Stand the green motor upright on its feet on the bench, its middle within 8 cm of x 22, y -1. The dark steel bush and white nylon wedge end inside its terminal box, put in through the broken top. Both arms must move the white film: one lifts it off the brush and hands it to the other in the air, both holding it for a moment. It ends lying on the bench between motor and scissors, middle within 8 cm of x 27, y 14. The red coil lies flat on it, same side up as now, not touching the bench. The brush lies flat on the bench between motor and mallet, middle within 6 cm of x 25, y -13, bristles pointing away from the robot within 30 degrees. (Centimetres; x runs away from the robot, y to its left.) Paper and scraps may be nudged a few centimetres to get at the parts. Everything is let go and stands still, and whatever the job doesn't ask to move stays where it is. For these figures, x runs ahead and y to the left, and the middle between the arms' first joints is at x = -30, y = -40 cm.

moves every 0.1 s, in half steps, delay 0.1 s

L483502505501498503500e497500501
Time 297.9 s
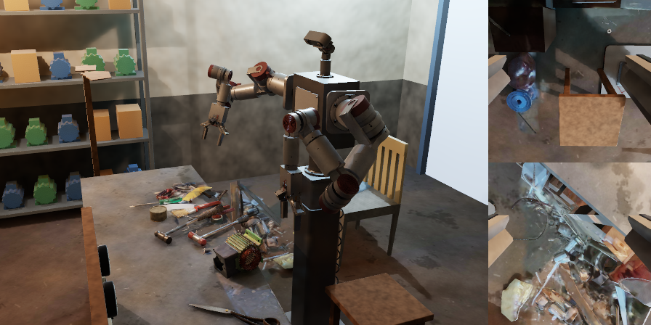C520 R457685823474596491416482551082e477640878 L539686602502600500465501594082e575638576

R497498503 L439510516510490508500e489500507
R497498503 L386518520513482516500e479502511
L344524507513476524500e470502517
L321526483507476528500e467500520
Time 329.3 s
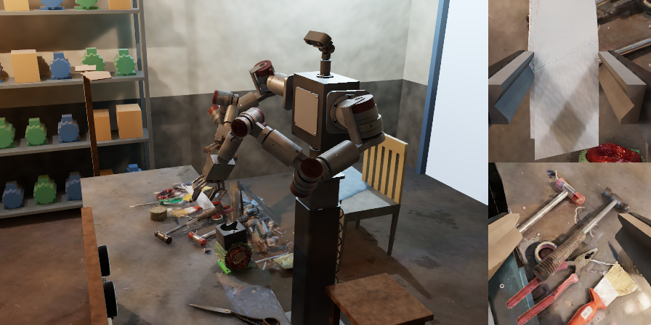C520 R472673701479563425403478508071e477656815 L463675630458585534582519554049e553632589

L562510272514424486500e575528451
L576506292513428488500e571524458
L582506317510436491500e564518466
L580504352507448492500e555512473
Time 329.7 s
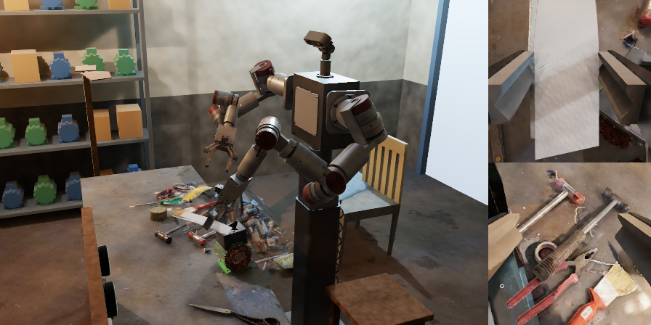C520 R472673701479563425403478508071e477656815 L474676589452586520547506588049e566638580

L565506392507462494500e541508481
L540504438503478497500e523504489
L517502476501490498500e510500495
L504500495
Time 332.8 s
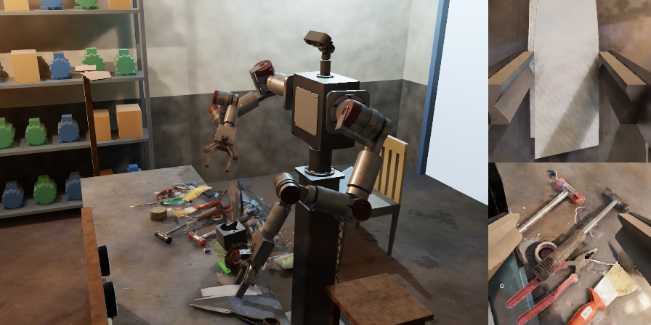C520 R472673701479563425403478508071e477656815 L495721564456590493485500599050e591663590

L500500500500500500506
hold
hold
hold
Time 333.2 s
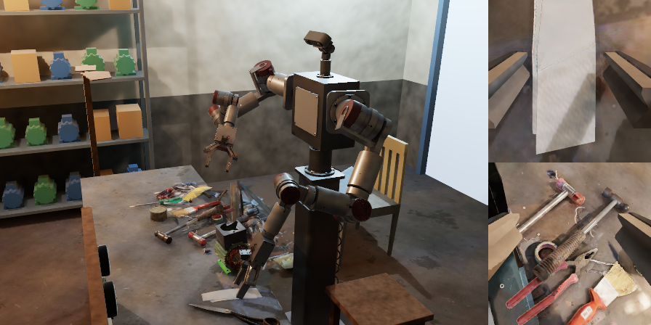C520 R472673701479563425403478508071e477656815 L495721564456590493485500599058e591663590

L500494500
L500488500
L500482500
L500476500
L498474499
L499476497
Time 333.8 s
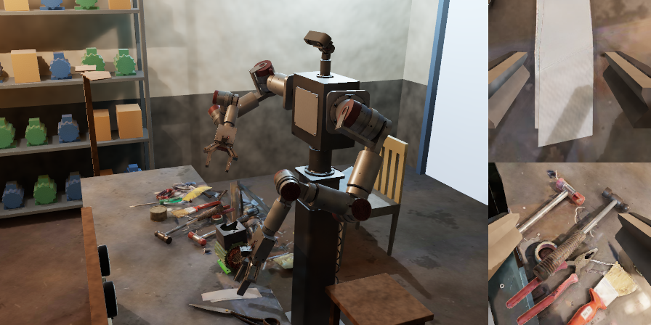C520 R472673701479563425403478508071e477656815 L496718564456590493485500599058e590663589

L499476497
L500476500
L500478500
L498484499
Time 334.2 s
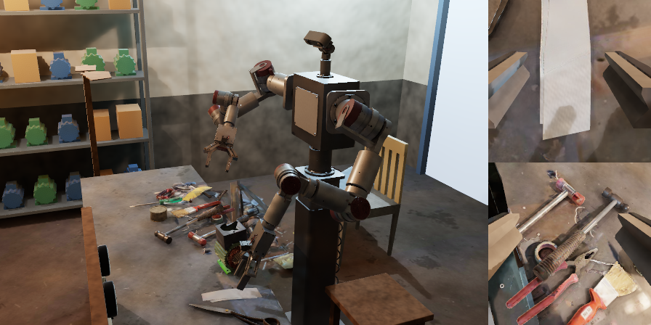C520 R472673701479563425403478508071e477656815 L496713564456590493485500599058e589661588

L498492499
hold
hold
hold
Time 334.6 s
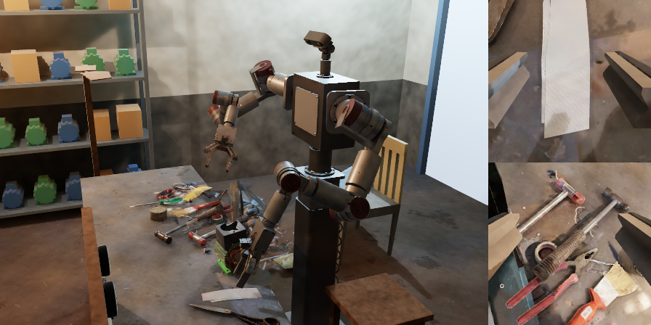C520 R472673701479563425403478508071e477656816 L495712563456590493485500599058e588661587

R490508505503500499500e499500504
R461532520508502495500e492498516
R424560540516506491500e487498536
R394582561519508488500e482498549
R374592584519510483500e481498563
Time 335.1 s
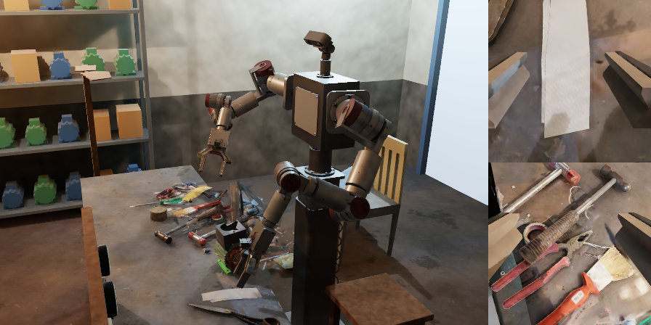C520 R463682707481570431402481507071e475656820 L495712563456590493485500599058e588661587

R358596608518514481500e483496570
R355590622513518481500e484494573
R360580632509520482500e488490574
R369568635506522483500e490488569
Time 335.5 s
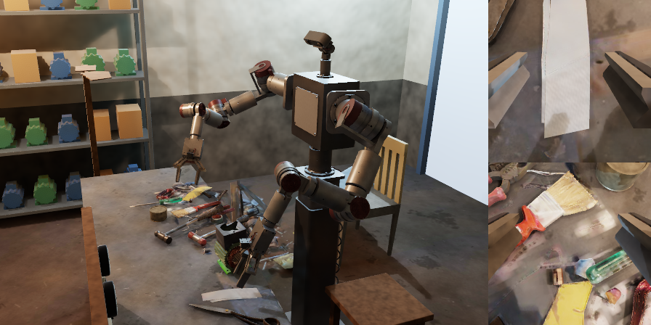C520 R434701729485580441401492514071e472655834 L495712563456590493485500599058e588661587

R391554624503522486500e494490557
R417536599501516492500e498492546
R451520565501510496500e498494529
R480506527e500498513
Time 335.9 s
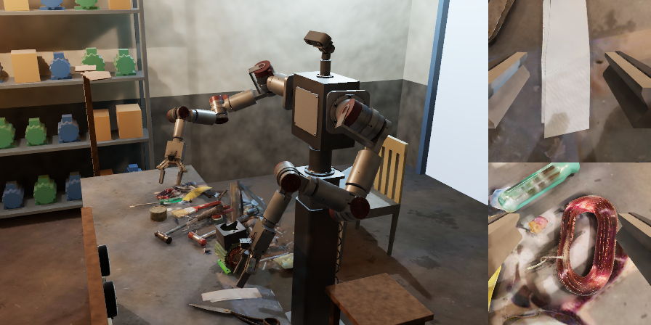C520 R413712752485582445404500526071e470653844 L495712563456590493485500599058e588661587

R496502505
hold
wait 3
R497506501500504500500
R497516501500506500500
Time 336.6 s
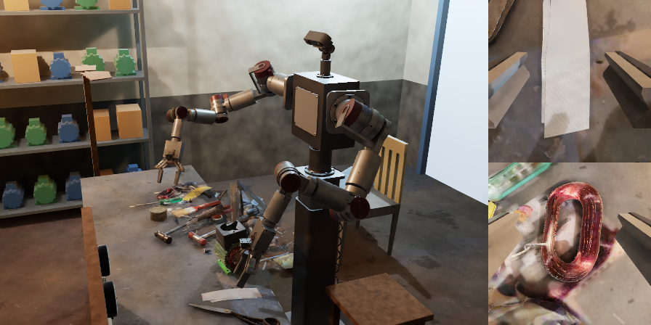C520 R411712754484582446404500529071e471653846 L495712563456590493485500599058e588661587

R497524501500508500500 L500492500
R500526500500510500500 L500484500
R500526500500508500500 L501478498
R500526500500506500500 L500474500
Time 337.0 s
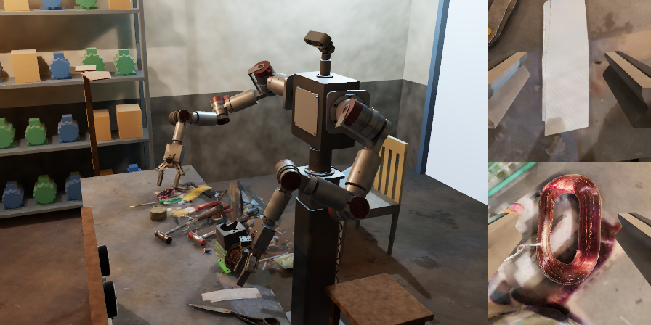C520 R411716754480582446406500535071e472655846 L495709563456590493485500599058e588660587

R500524500 L498474499
R502520501 L498474499
R502516501 L498472499
R500514500 L500472500
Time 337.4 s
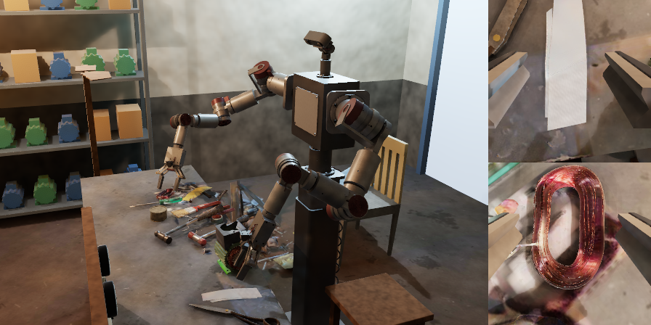C520 R410720754479582446407500537071e474657846 L495704563456590493485500599058e586658585

R500508500500502500491 L500472500
R500502500500502500491 L498472499
R501502503500500500482 L498476499499508497500
R500500500500500500482 L499478502498514495500
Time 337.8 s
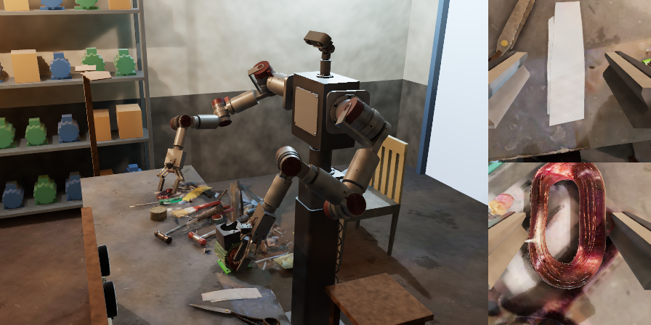C520 R410722754478582447407500538062e474657846 L495699564457590494486500599058e583655584

R500500500500500500482 L499482504496522492500
R500500500500500500491 L495484507498530489500
R500500500500500500491 L495484507498532489500
R500500500500500500491 L495484507496532488500
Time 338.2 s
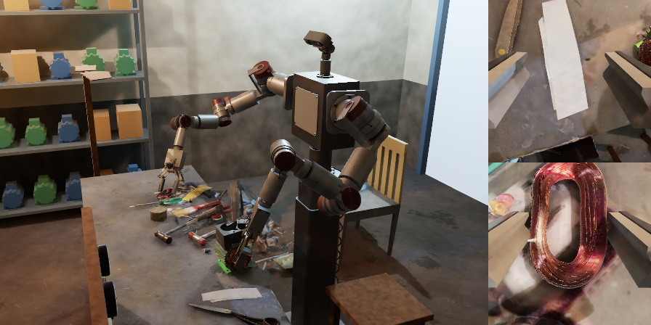C520 R410722754478582447407500538060e474657846 L495696565463593500506503600058e578649581

L497484508496532488500
L495484507498532489500
R500494500 L495484507496532488500
R500490500 L495484509496532488500
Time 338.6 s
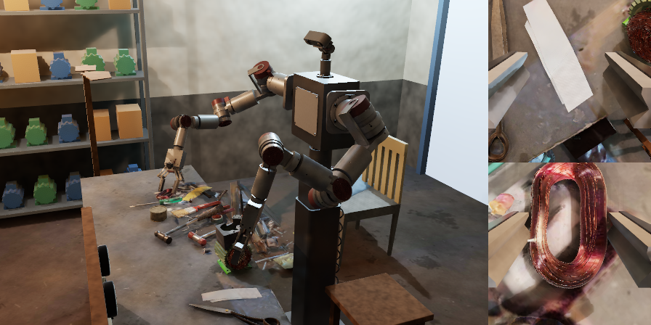C520 R410722754478582447407500538060e474657846 L495694567472596505528504596058e571643579

R499484502 L495484509498532489500
R499482502 L495482509498532489500
R498480499 L495482509495530490500
R498478499 L493482508497528490500
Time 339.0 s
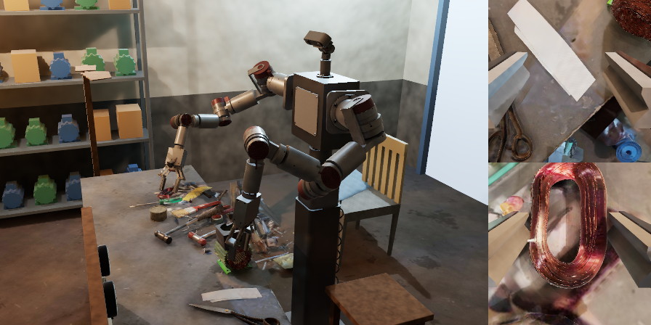C520 R412721753479582447407501537060e474657847 L496691568483598508552502586058e563634580

R497478501 L496478505498516493513
R497478501 L497474503499506497513
R498482499e501500492 L497478501500504500518
R498486499e501502492 L497482501500502500511
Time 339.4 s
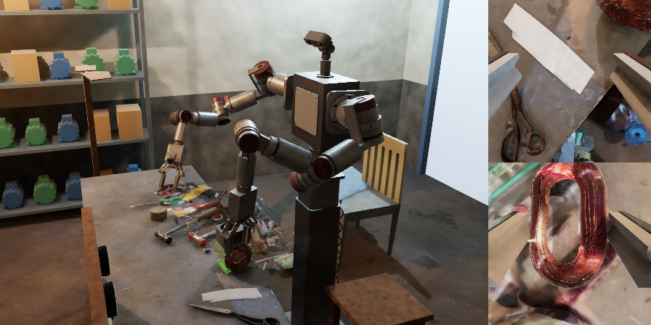C520 R411715754479582447407500537060e473656847 L495687569490599508563500578071e557628583

R503494499 L500490500500500500507
hold
hold
hold
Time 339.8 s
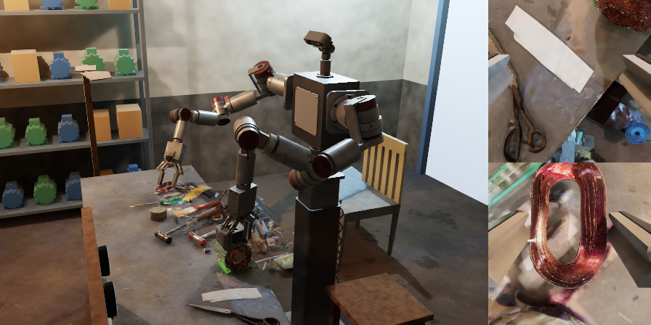C520 R410713754478582447407500538060e473656846 L495685569490599508563500577079e556626583

R508500490502498501490e500502494
R533498461503492503490e503506480
R565492426504486508490e507514464
R591482397503482514490e513518447
R611468379501480520490e518520434
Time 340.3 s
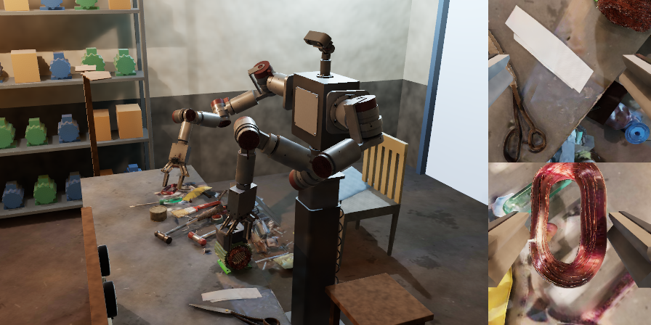C520 R420713744478582447405496532060e474658841 L495685569490599508563500577079e556626583

R627448368497480525490e522520427
R636430367490480526490e526518422
R638414374484482526490e529514426
R629406392481486523490e529510432
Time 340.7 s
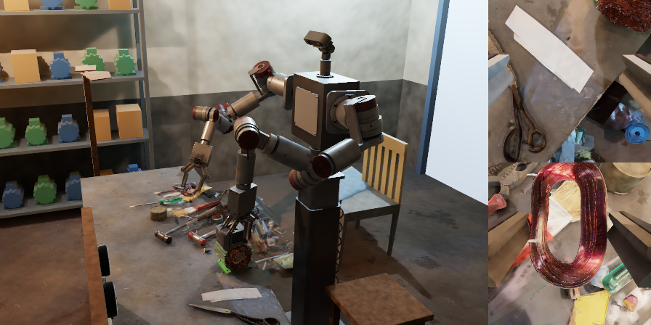C520 R446701717472576441404480521060e479661827 L495685569490599508563500577079e556626583

R615408412478488520490e528508442
R594424436480490514490e524506458
R555452465488494509490e516504474
R522482487e507500488
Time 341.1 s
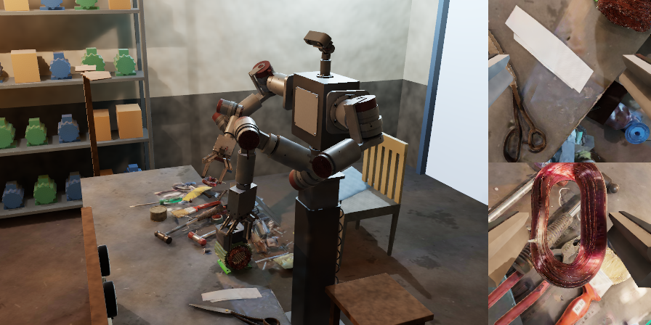C520 R466685702468564430406471517060e484663816 L495685569490599508563500577079e556626583

R506496496
hold
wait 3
L446486559499520508500e478496520
L350454705499560527500e434484565
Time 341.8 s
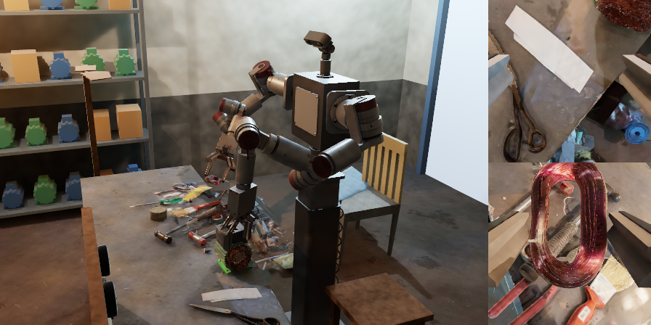C520 R470682699468562428406471516060e484663814 L495685569490599508563500577079e556626583

L385462669501548522500e448488554
L400452719503558522500e443480569
L411448738502562524500e443476573
L457468640502534513500e469486544
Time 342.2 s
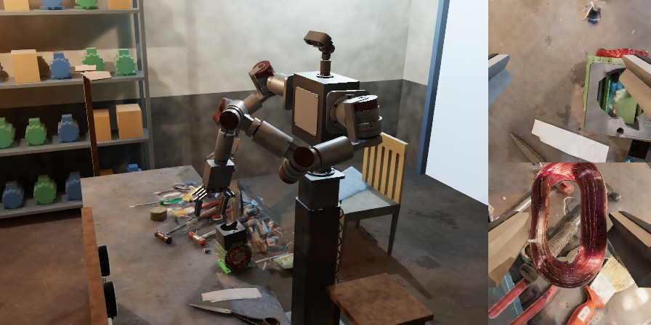C520 R469682699468562428406471516060e484663814 L469675613477596516589514543079e544623595

L493494530499506502500
hold
hold
hold
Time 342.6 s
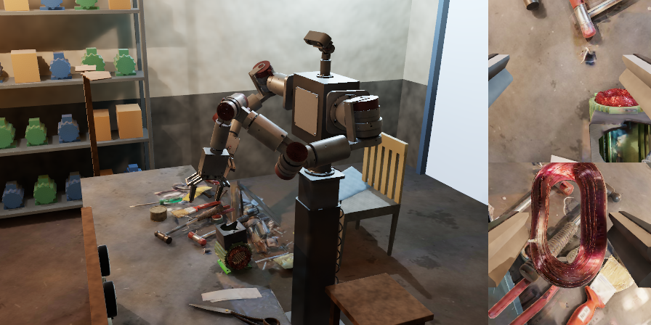C520 R469682699468562428406471516060e484663814 L465673625475595519592517535079e540621600

L486500580502520507500e487502523
L482502764506564519500e465506577
L494500715505550515500e472504564
L540506756509558512500e474504578
L565508771510564512500e476504583
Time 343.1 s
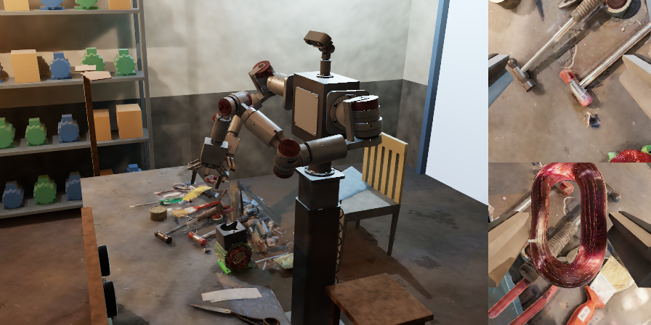C520 R469682699468562428406471516060e484663814 L463673658474592528596525509079e536622610

L548504654506536507500e488502549
L514502533500508500500
hold
hold
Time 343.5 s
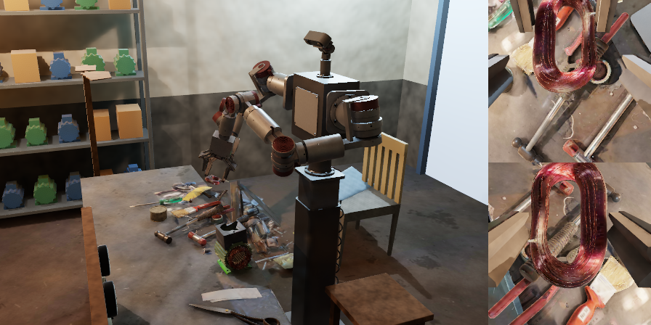C520 R469682699468562428406470516060e484663814 L471674691478590538594530484079e533623620

hold
hold
L495518507e501510503
L487548517e503524514
L489554519e505528517
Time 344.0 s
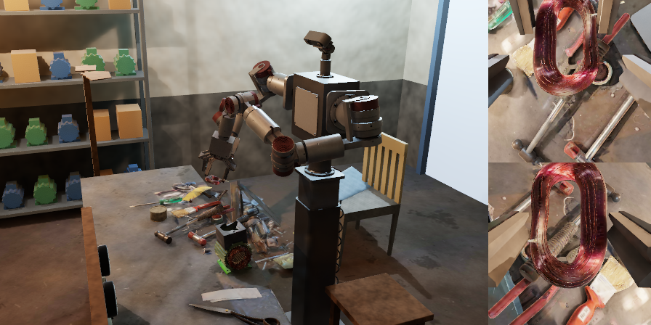C520 R469682699468562428406470516060e484663814 L471675692478590539594530483079e533623620

L496530511e504516508
L501508504
hold
hold
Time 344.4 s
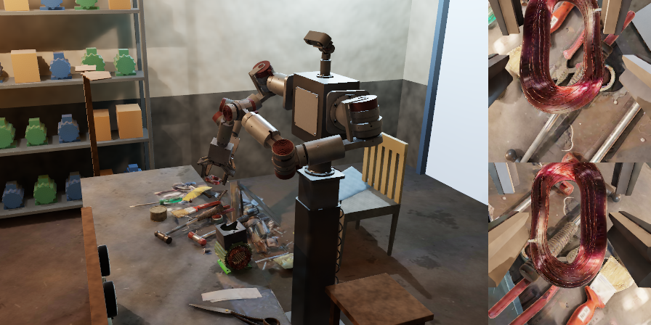C520 R469682699468562428406470516060e484663814 L469682694479590538594529483079e534626623

hold
L500502500500500500491
L500502500500500500491
L500500500500500500482
L500500500500500500482
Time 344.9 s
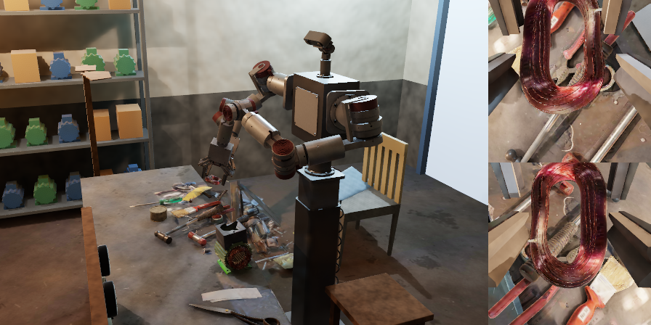C520 R469682699468562428406470516060e484663814 L469682694479590538594529483070e534626623

L500500500500500500482
L500500500500500500482
L498500499500500500491
L500500500500500500491
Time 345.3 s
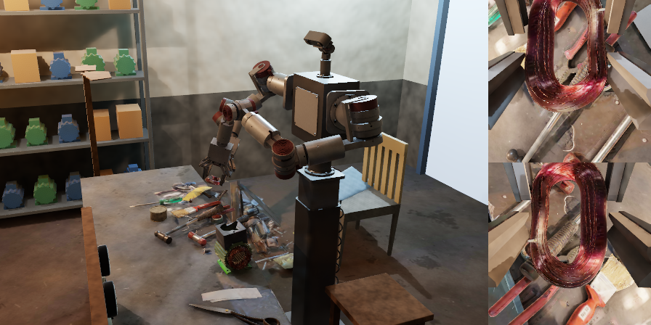C520 R470683700468562428406470516060e484663814 L469682694479590539594530483061e534626623

L500500500500500500491
hold
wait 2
R500500500500500500517
R500500500500500500517
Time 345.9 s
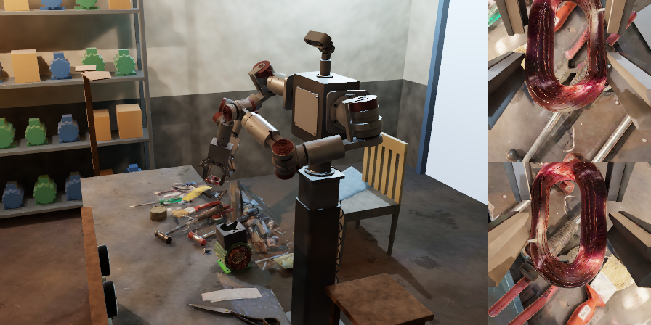C520 R470683700468562429406470516060e484663814 L469682694479590539594530483061e534626623

R500500500500500500513
hold
hold
hold
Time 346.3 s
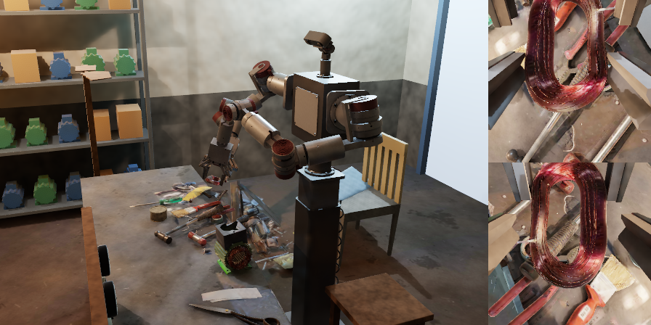C520 R470683700468562429406470516075e484663814 L469682694479590539594530483061e534626623

hold
R501494503
R502488505
R504482508
R504480508
R504478508e512504490
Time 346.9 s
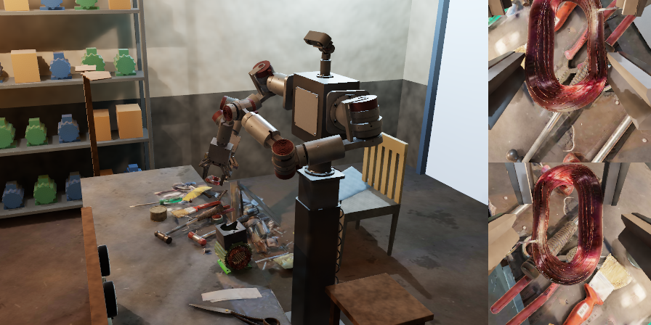C520 R470680701468562428406470516075e484662814 L469682694479590539594530483061e534626623

R504478508e515506488
R504484506
R505486504
R501492503
